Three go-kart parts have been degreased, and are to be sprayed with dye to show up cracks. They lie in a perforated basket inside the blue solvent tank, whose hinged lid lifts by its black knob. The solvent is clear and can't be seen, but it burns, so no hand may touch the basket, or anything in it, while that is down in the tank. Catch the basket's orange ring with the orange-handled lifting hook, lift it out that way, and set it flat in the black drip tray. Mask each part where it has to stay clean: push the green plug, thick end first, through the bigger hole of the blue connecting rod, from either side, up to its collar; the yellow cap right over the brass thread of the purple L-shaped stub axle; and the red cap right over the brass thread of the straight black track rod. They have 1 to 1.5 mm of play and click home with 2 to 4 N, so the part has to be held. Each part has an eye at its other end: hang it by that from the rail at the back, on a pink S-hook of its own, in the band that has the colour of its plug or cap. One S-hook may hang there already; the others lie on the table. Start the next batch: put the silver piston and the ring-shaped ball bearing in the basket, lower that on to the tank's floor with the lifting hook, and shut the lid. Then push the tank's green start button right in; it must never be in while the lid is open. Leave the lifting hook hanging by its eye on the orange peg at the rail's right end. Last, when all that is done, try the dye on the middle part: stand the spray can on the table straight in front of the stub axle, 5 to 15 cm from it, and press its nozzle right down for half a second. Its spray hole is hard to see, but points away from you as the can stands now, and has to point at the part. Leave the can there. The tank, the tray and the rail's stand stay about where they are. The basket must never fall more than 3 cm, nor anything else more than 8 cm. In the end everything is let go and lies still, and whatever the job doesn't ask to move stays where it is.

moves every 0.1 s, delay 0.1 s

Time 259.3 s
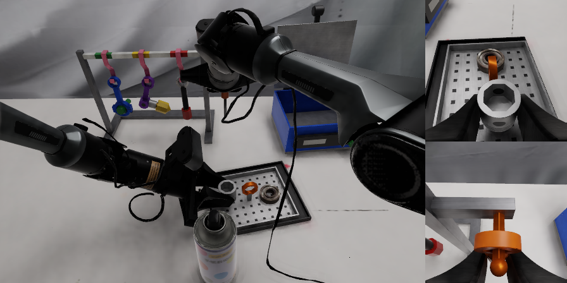C543 R503583385503574567600500495015 L504609334585552509512499401034

L505488501503502499490
L504489500
L503491500
L502493501
L502496500
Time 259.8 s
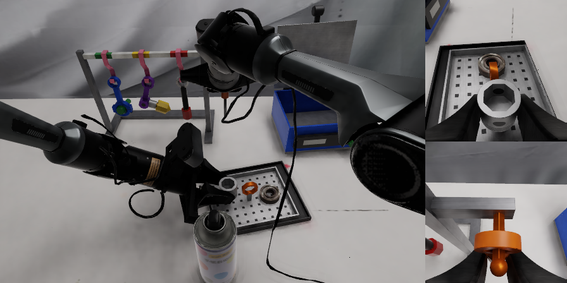C543 R503583385503574567600500495015 L505607335586551509511501401034

L501498500
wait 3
R500500498 L502507499
R500499497 L502513498
R500499497 L502514498499501500490
R500502497 L501517499
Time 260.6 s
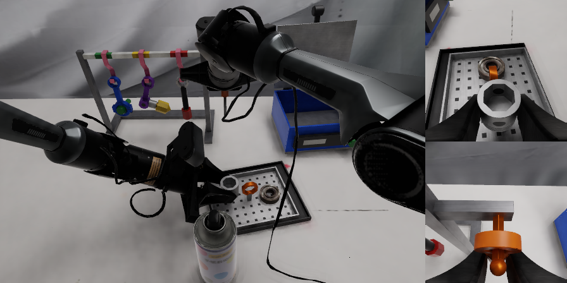C543 R503582385503573568600500496015 L505607335586551509510501401034

R500504497 L500516499
R500504498 L500514500
R500504498 L500510500
R500504498 L500510500
R500504498 L500511500
